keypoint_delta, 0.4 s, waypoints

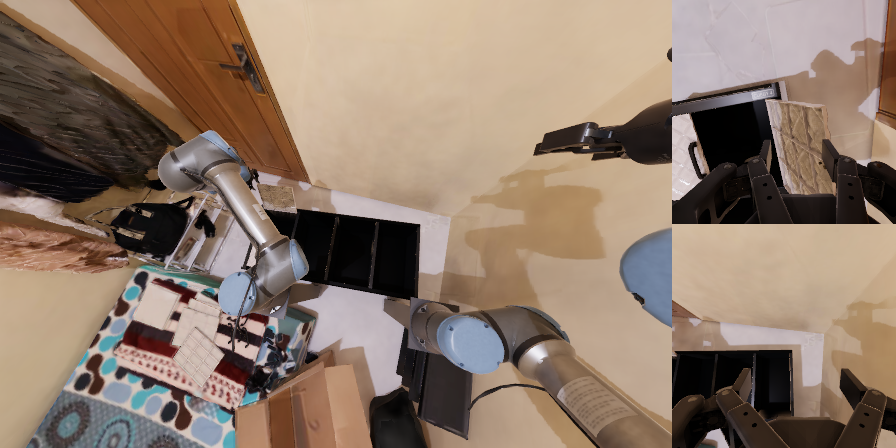R 391 322 238, 8 87 48, 98 1 -18, 88. L -636 1043 651, -3 100 -4, 34 5 94, 53. Camera 1598, -9 94 33, 100 10 0

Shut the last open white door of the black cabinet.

L506500524495502493509500498
